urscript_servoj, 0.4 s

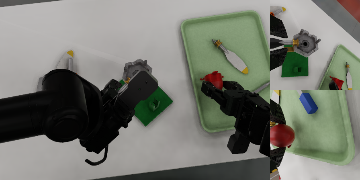R joints -4 -58 37 -114 93 -17 35, 463 -217 41, 68 21 -71, 0 96 28, 52. L joints -88 44 -96 -127 120 49 62, 413 58 202, 53 -18 -83, -70 -64 -31, 24. Camera 151 55 1082, 28 -3 -96, -10 -99 0
servoj([-0.0707, -1.0070, 0.6458, -1.9967, 1.6220, -0.2926, 0.6165]) # right
rq_move(115) # right
servoj([-1.5390, 0.7763, -1.6732, -2.2244, 2.0932, 0.8558, 1.0881]) # left
rq_move(191) # left

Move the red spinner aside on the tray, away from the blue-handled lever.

servoj([-0.0687, -0.9911, 0.6568, -1.9720, 1.6446, -0.2799, 0.5985]) # right
rq_move(145) # right
rq_move(189) # left
